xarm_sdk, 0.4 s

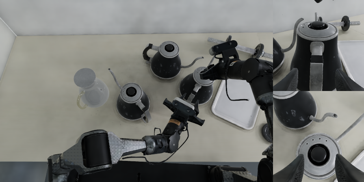R 367 -257 244, 49 18 -85, 33 -94 -1, 42. L 277 -186 158, 82 -49 -28, -52 -86 -1, 50. Camera 4 -2 869, 40 4 -92, 3 -100 -3
right.set_servo_cartesian([367.3, -257.0, 243.7, -179.4, -31.5, 19.2])
right.set_gripper_position(356)
left.set_servo_cartesian([276.6, -185.8, 157.7, -177.5, -73.7, -33.5])
left.set_gripper_position(427)

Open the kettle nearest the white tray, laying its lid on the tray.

right.set_servo_cartesian([370.3, -256.3, 240.6, -179.7, -31.2, 19.5])
right.set_gripper_position(357)
left.set_servo_cartesian([275.5, -187.8, 160.8, -178.5, -74.6, -32.6])
left.set_gripper_position(424)
